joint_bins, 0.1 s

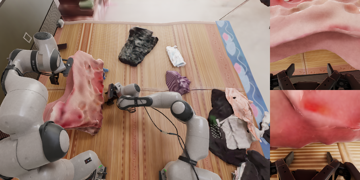R joints -10 82 57 -95 -23 170 -68, 527 277 13, -4 79 -61, 100 5 0, 89. L joints 34 0 -16 -111 15 110 104, 516 514 341, -7 22 -97, -100 2 8, 89. Camera 75 5 1134, 44 1 -90, 6 -100 2

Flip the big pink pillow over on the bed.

125 128 128 125 129 129 125 254 125 126 124 129 131 124 121 254
